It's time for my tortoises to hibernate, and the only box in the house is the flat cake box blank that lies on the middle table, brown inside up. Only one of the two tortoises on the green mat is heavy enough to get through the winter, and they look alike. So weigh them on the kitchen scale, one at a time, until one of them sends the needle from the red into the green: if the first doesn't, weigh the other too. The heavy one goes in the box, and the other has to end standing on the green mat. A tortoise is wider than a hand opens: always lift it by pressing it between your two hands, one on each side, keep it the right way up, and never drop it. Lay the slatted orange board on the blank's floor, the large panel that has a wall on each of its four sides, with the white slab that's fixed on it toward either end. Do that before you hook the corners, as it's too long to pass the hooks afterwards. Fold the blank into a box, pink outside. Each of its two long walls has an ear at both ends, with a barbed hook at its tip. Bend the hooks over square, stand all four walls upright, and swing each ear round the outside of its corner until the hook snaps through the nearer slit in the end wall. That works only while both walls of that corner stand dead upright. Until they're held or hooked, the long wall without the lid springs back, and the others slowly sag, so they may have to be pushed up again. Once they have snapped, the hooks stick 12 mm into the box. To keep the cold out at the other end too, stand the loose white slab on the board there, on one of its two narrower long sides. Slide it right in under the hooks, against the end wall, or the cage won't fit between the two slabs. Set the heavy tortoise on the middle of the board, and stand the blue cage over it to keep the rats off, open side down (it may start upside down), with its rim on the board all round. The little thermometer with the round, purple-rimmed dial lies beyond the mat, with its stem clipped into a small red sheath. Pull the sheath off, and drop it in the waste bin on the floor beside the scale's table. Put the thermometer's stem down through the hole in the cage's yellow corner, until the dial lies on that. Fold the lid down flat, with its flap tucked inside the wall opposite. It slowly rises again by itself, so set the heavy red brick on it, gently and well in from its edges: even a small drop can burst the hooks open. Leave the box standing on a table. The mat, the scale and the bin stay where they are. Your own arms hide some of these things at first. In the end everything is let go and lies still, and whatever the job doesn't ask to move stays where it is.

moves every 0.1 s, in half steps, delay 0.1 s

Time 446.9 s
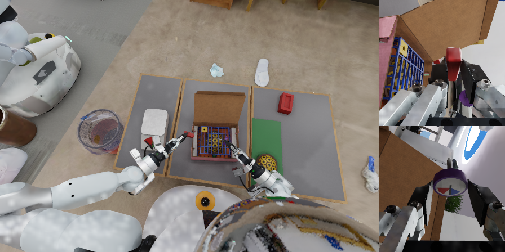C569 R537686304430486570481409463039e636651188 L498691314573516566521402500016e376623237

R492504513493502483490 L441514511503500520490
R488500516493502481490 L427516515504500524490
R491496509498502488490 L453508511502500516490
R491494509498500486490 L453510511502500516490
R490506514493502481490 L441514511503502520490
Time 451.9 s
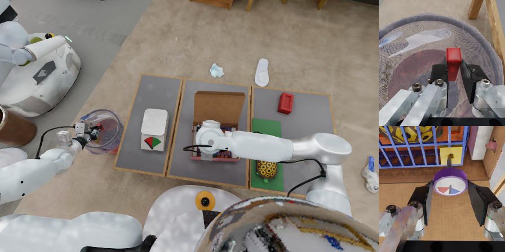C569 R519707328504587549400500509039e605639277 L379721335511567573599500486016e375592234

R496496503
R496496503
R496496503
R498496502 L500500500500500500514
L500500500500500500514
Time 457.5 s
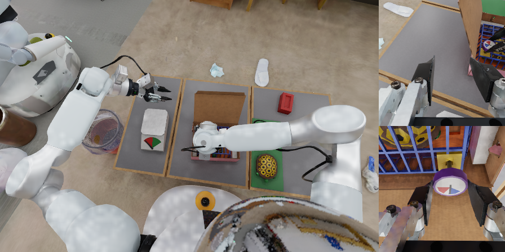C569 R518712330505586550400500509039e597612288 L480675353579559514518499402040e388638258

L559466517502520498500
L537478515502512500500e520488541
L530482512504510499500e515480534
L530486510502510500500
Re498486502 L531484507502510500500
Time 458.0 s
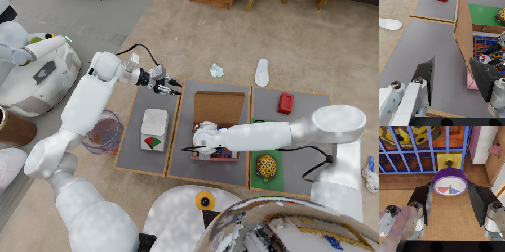C569 R518712330505586550400500509039e597611288 L491669356581558504504500400040e395638271

Re498486502 L526486508502508500500
L519488507502506500500
L515492506502506500500e505476517
L513492504e500472516
L509494505500504502500
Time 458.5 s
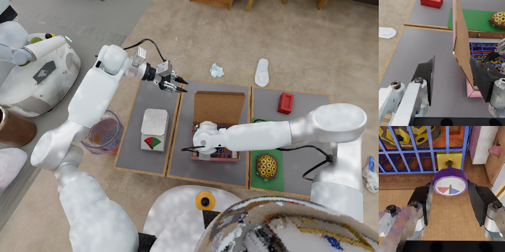C569 R518712330505586550400500509039e597610288 L497667357582557499498501400040e399636276

L511494504500506500500
L515492506
L509496505e501486508
L502496502e497486505
hold
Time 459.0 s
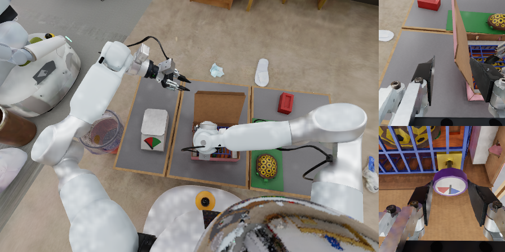C569 R518712330505586550400500509039e596610288 L499666357582557496495500400040e401633279

hold
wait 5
R500506500 L513506490506502501500
R500510500 L523510480512502500500
R500520500 L538518470512504498500
R500530500 L544524469512504498500
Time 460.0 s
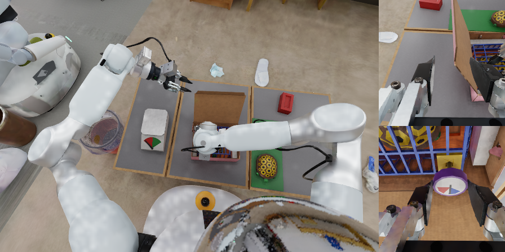C569 R518713330505586550400500509039e596610288 L502666356582558500495507400040e399633278

R502532500 L543526479506502499500
R502530500 L537526488
R502520500 L524518496498500500488
R502514498 L514512496498500500488e503496506
R502514498 L504506499500500500468e499492504
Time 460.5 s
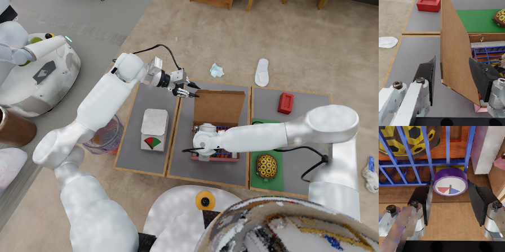C569 R518718330505586551400500509039e595613289 L510671353582557501494511401035e400636277

R501514496 L502502498500502500474
R501514496 L499502496498500500483
R501514496 L499504496
R501514496 L499504496
R501514496 L499504496
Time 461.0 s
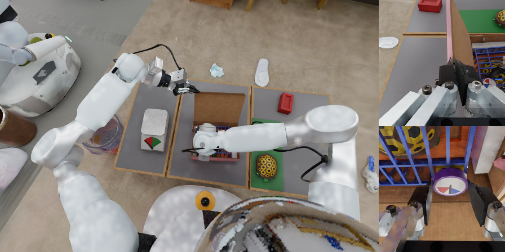C569 R518718330505586551400500509039e595613289 L511671353582557502494511401004e400635277

R501514496 L499504496
R501514496498500500506 L499504496498502500496
R501514496 L499504496
R501514496 L500504498
R501508496 L500504498
R502504498 L500504498
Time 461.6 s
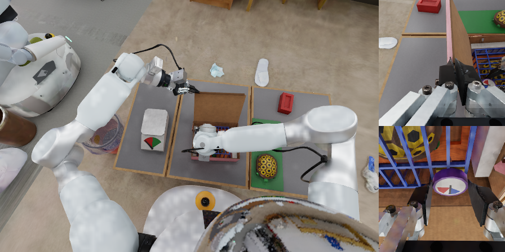C569 R518719330505586550400500509039e595614289 L510671353582557501494511401004e400635277

R502504498498500500514 L500504498
R502504498498500500506 L500504498
R504504497 L500504498
R504504497 L500504498
L500504498
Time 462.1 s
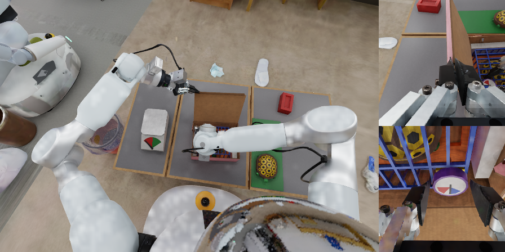C569 R518719330504587550400500509046e595614288 L510671353582557501494511401004e400635277

L500504498
R500498500 L500504498
L500504498
R499484496 L500504498
R499470492 L500504498
R506450489e523478492 L500504498
R518438487e533468489 L500504498
R539444492502500502505 L500504498
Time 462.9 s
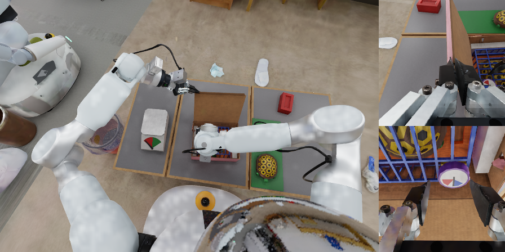C569 R519714327505587549400500509045e598611287 L510671353582557501494511401004e400635277

R557452499502500500505 L500504498
R555466502 L500504498
R557474505502502500505 L500504498
R566480506e553462466 L500504498
R576480511e558460459 L500504498
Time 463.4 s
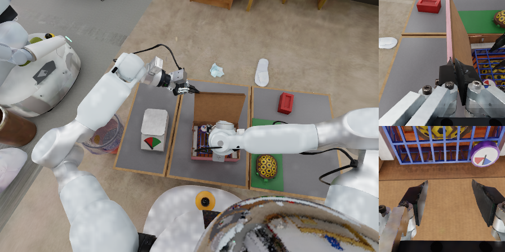C569 R532705327505587550400500510051e610604281 L510671353582557501494511401004e400635277

R552484508 L500504498
R552488510502504500500 L500504498
R560488511 L500504498
R577486515 L500504498
R578486519500504500508 L500504500
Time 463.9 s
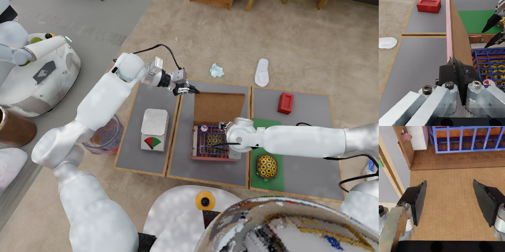C569 R547702329505587550401500511053e622598272 L510671353582557501494511401004e400635277

R576490521500506500508 L500504498
R576490523502506500506 L500504498
R576492523502504500507 L500504500
R577494525502504500505 L500504500
R575494527502506500500e536506454 L500504498
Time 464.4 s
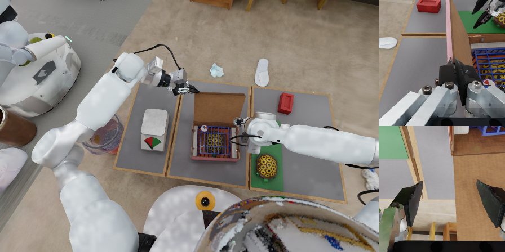C569 R563701333506587549401500513061e632596262 L510671353582557501494511401004e400635277

R573496527502506500507e532510457 L500504498
R571500530502506500506 L500504500
R573504529502506500505 L500504500
R573504529502506500508 L500504498
R574504531502506500506 L500504498
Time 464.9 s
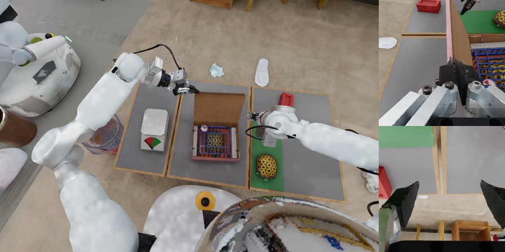C569 R580701339508586550401500516069e639597252 L510671353582557501494510401004e400635277

R572504536502506500505 L500504500
R548502523 L500504500
R546504523500504498507 L500504498e496490501
R553508530500502500507 L500504498e496490501
R569508540502506500505e507516491 L500504498
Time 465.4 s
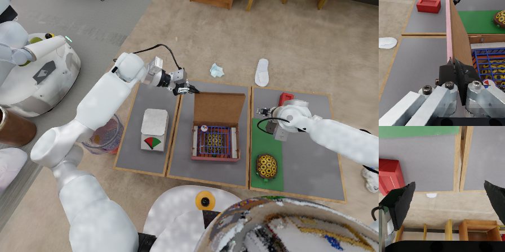C569 R595702346510586550402500519079e641597248 L510671353582557501494510401004e400635277

R548508523e505516493 L500504500
R542510524500504500507 L500504500
R550514533500504500507 L500504498
R567514542502506498505 L500504498
R540510526 L500504500
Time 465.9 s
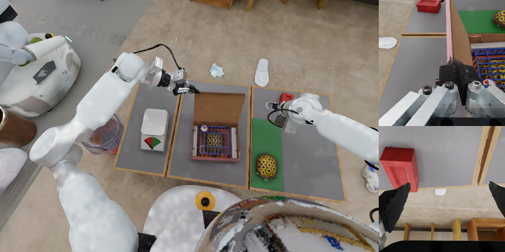C569 R609705354512586550403500523087e642600247 L510671353582557501493511401004e399634278

R540512524500504498500 L500504500
R546516534 L500504498
R561518541502504500500e496522511 L500504498
R563520541502506500500e494524513 L500504500
R559522540500506500500 L500504500
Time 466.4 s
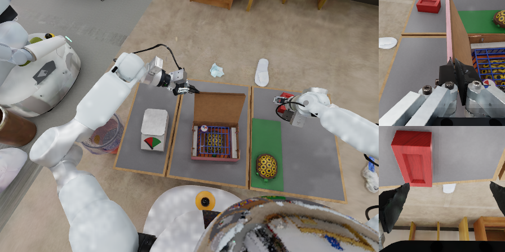C569 R621708362514585550404500526088e641602250 L510671353582557501493511401004e399634278

R554518538500506498500 L500504498
R534510527 L500504498
R526508522 L500504500
R524508523502500500500 L500504500
R530508522 L500504498
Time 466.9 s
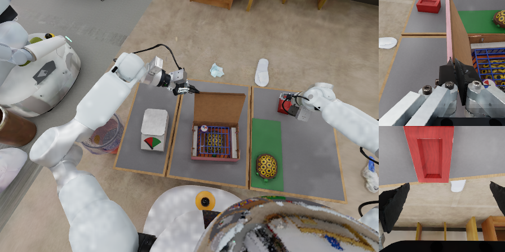C569 R632712369515585550404500530088e638605254 L510671353582557501493511401004e399634278

R523508517500502500500 L500504498
R516508514 L500504500
R510506511 L500504500
R509506509500502500500 L500504498
R509504509 L500504498
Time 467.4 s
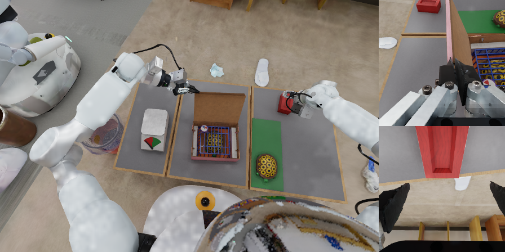C569 R637713373516585550405500531088e637606256 L510671353582557501493511401004e399634278

R508504511 L500504500
R508504511 L500504500
R505502507 L500504498
L500504498
R496502503 L500504500
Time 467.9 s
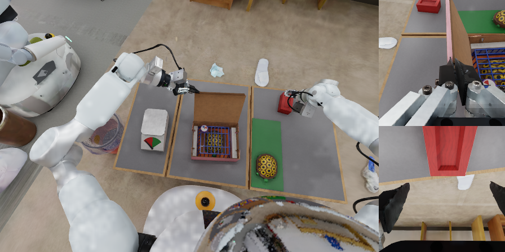C569 R640714374517585550405500532088e636607257 L510671353582557501493511401004e399634278

R496502503 L500504500
R496500503 L500504498
L500504498
L500504500
L500504500
L500504498
R500524498 L500504498510500500498
R499550496 L499504496518500501498
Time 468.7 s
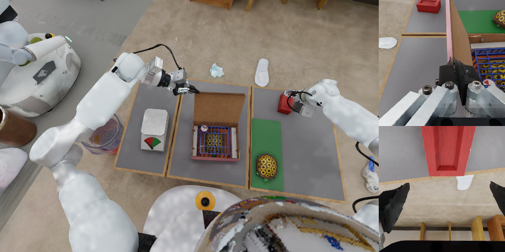C569 R639714375516585550405500532088e636607258 L510671353582557501493511401004e399634278

R499574492 L501504492524500500498
R501580492 L500502490530500497498
R501564494 L500502490524500498498
R501548494500500498494 L500502488526500498498
R502538498500500498494 L500502488534500499498
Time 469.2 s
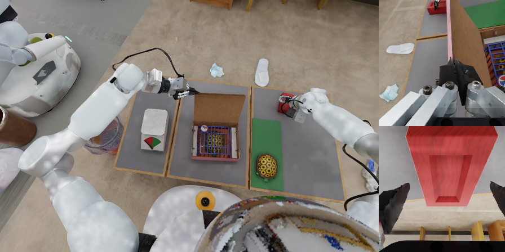C569 R639729374516585550405500531088e632614261 L510671352583554515494534406003e393634270

R499528496498500500479 L500502486536500499498
R500514498500500500482 L500500484536502499498
R502504500500500500466 L502500484536502499498
R500502500500500500475 L502500486538500498498
R500498498500500500483 L502500486538500496499
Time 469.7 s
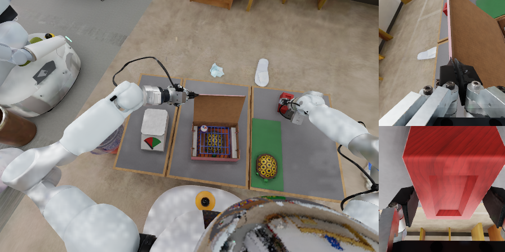C569 R639733374517585550405500531062e631617262 L510671351583545532495563423003e387633260

R498496498500500500484 L502500486536502497499
R498474500500500500484 L502500486536502497499
R500452500500500500484 L502500488536502499499
R503450508e515484481 L502500488536502497499
R506458515e512492486 L502500488538500496499e496514476
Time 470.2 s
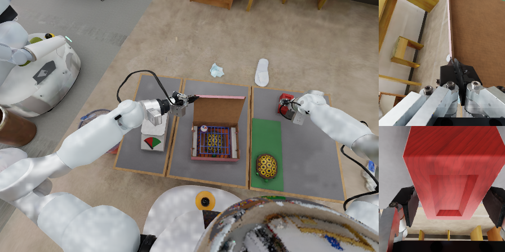C569 R638730372517586548405501530062e632615261 L510672349584531545496586449003e383632253

R504476514 L502500488538500496499e499518478
R501486508 L502500488536502497499
R503486510 L502500490538502496499
R503488510 L503500491538500496499
R503486510 L503500493536500497499
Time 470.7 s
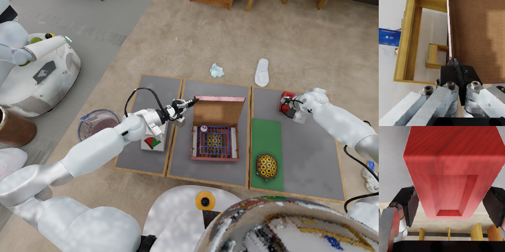C569 R639728372517586549405501531062e634614260 L510673347585512552497598482003e383636249

R503486510 L503498493536502497499
R505488507 L503498495538502494499
R503492508 L502500498538500494499
R501494504 L502498498536500497499
L501498496536500497499
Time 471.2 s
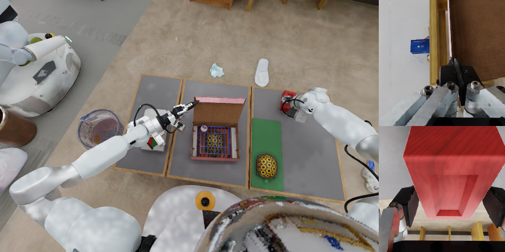C569 R639726373517585550405501531062e634614260 L510673346585492552499599515003e386642248

L500496498524500496499
L500496500512500496499
L500492500496500499514
L500492500482500499508
L491492491484502500511
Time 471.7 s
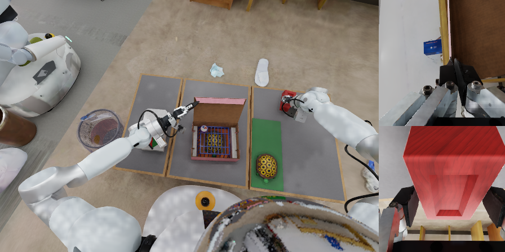C569 R639726374517585550405501531062e634614260 L510674346585487552500597524006e387645248

L482488487492502499506
L478492489494500499500
L487494492
L489494494
L487494494
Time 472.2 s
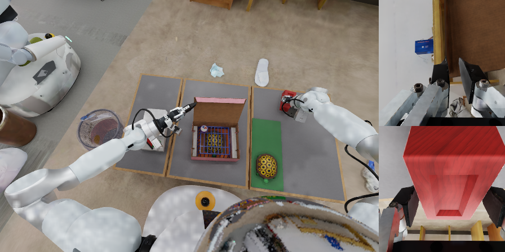C569 R639726374517585550405501531062e634614260 L506674343585491552500599517014e384640246

L487494492
L487494492
L487494494
L491494497
L498494498
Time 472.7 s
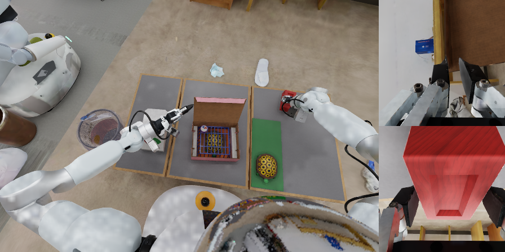C569 R639726374517585550405501531062e634614260 L503674341585491552500599517014e382638244

L500492500
L500492500
L500492502
L500494502
L500496502
hold
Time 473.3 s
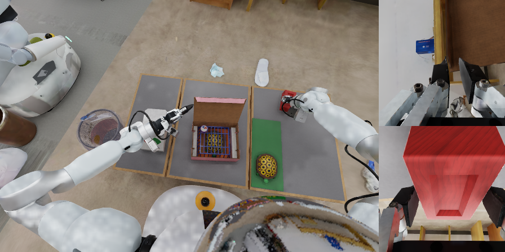C569 R639726374517585550405501531062e634614259 L503674341585491552500599517014e382637244

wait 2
R495498497500496500490 L496480501
R493496493500492500490 L492460501498500500500
R483492482500482500490 L515454506494500511500
R475490471498474500490 L542458510489502520500
R468486464498468500490 L564462510487504522496
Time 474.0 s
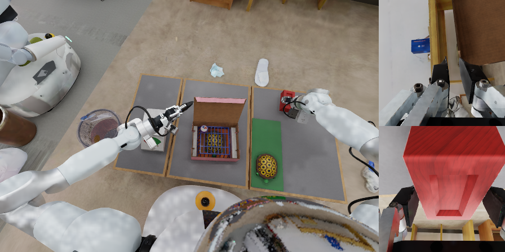C569 R636724372512585552402501522062e636612257 L504669342585498553495599512014e381633244

R468484464500466500490 L571472512486504524500
R478488473500478502490 L555480506490504516500
R477488469498476500490 L554480510490502516500
R466484465498466500490 L561494517482502527500
R459482460498464500490 L569480518482504527500
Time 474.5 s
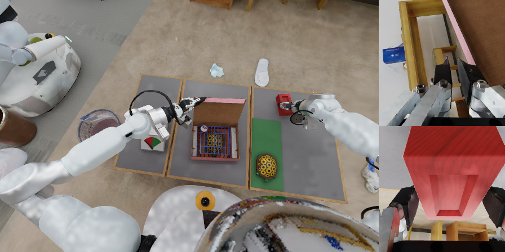C569 R629721365498585553400500495062e641607250 L518667345584523549474597498011e385635253

R464480461498464500490 L560480521484504527500
R463480459498464500490 L550492523482502529500
R464480461500464500490 L545498528482502529500
R462480461500462502490 L537502529482502529490
R462480461500462502490 L527510532480502529490
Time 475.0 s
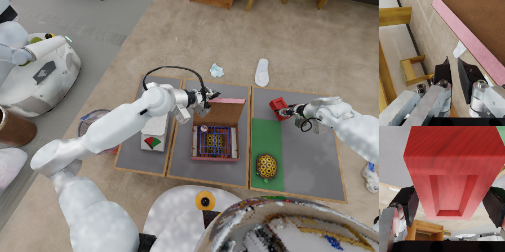C569 R619716355480585549408501462062e644602244 L532666350575553540450585483009e399640273

R464480463500464500490 L521512533480502529495e576492577
R464480463498464500490 L515516534482502529500e578486571
R460478462498464500490 L511520531482502527500
R460478464500464500490e504496487 L506526529482500527500
R460480464500464502490e504498489 L502538512489500518500
